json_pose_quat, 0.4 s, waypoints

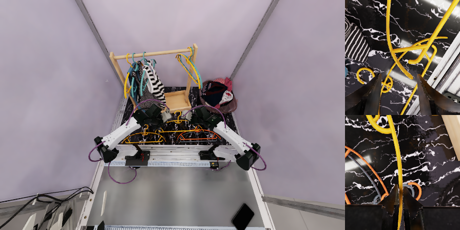R 227 -121 188, 40 55 -74, 92 -27 29, 5. L 186 126 200, 30 -40 -87, -90 -41 -12, 43. Camera -180 12 952, 52 1 -86, 1 -100 -1
{"right": {"position": [0.227, -0.121, 0.188], "rotation": [0.089, -0.717, -0.596, -0.350], "gripper": 0.005}, "left": {"position": [0.186, 0.126, 0.200], "rotation": [0.084, 0.804, -0.536, 0.243], "gripper": 0.043}}

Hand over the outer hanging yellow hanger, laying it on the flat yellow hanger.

{"right": {"position": [0.218, -0.111, 0.169], "rotation": [0.159, -0.712, -0.589, -0.348], "gripper": 0.000}, "left": {"position": [0.185, 0.126, 0.199], "rotation": [0.083, 0.803, -0.538, 0.242], "gripper": 0.044}}
